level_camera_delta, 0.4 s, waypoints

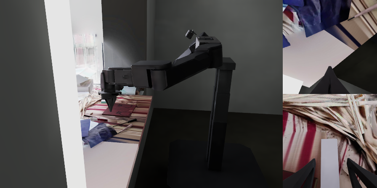R -239 657 1700, -63 78 0, 0 0 100, 57. L -154 504 1155, 2 98 -17, 89 6 45, 0. Camera 686, 0 34 94, 100 0 0

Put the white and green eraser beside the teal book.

R501511500500499499501 L500500500
